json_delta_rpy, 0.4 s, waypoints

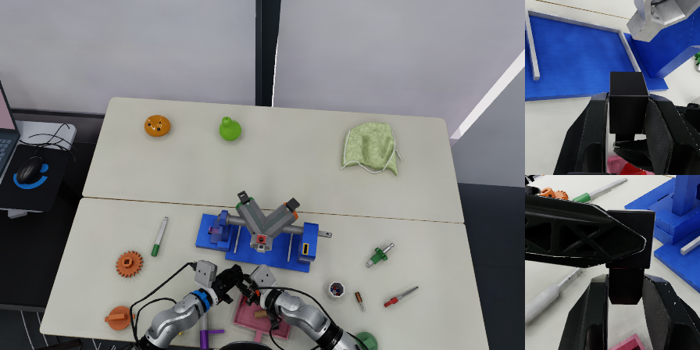R 265 52 80, 47 80 -37, 78 -57 -26, 20. L 278 64 104, 70 -61 -38, -41 -77 49, 20. Camera 39 -18 1109, 47 3 -88, 6 -100 0

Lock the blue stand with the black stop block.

{"right": {"position": {"x": -0.1, "y": 0.1, "z": 0.1}, "rotation": {"roll": 0.0, "pitch": 0.0, "yaw": 0.1}, "grip": 0.43}, "left": {"position": {"x": -0.4, "y": 1.1, "z": -2.4}, "rotation": {"roll": 0.7, "pitch": 0.4, "yaw": 0.2}, "grip": 0.00}}
